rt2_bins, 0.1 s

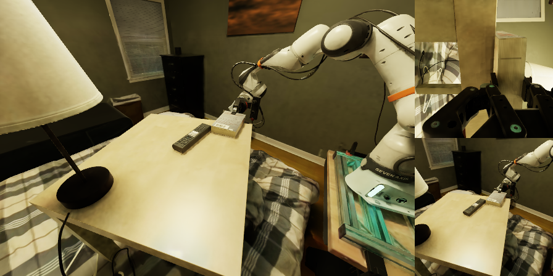R 582 74 15, -19 98 0, 0 0 100, 32. Camera 317 669 336, 48 -66 -57, -82 -57 -4

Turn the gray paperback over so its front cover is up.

0 128 128 130 128 128 128 255
